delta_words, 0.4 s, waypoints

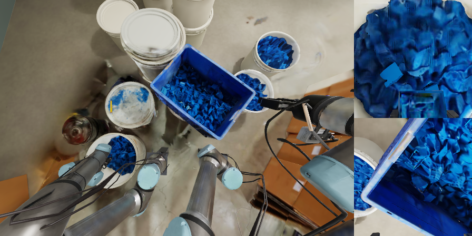R 366 381 122, 0 88 47, -100 -2 3, 87. L -584 859 -211, 0 100 -1, -94 0 35, 50. Camera 1308, -1 99 13, 100 1 0

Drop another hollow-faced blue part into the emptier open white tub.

L left 8 down 6 near 12 tipaway 0 close 15
